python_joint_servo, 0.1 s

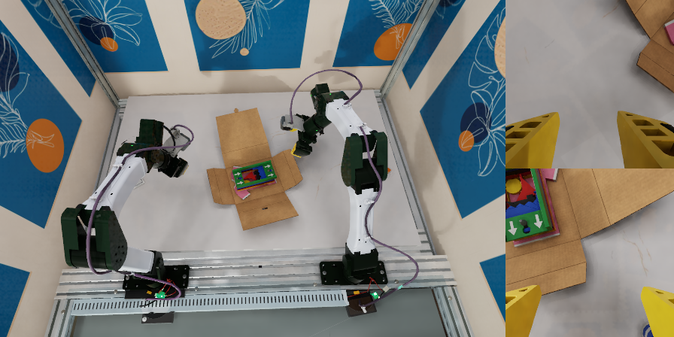R joints 9 128 110 -64 -32 -78, 447 -152 91, 4 54 -84, 100 -4 2, 92. L joints -6 82 61 -42 4 30, 341 257 135, 45 -12 -88, -55 -82 -17, 52. Camera -170 -9 956, 50 1 -86, -2 -100 -2
right.servo_j([0.151, 2.230, 1.915, -1.113, -0.566, -1.361])
right.gripper.move(0.092)
left.servo_j([-0.104, 1.425, 1.069, -0.727, 0.073, 0.515])
left.gripper.move(0.052)

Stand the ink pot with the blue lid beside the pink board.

right.servo_j([0.082, 2.289, 2.071, -1.167, -0.547, -1.233])
right.gripper.move(0.085)
left.servo_j([-0.104, 1.425, 1.071, -0.734, 0.075, 0.527])
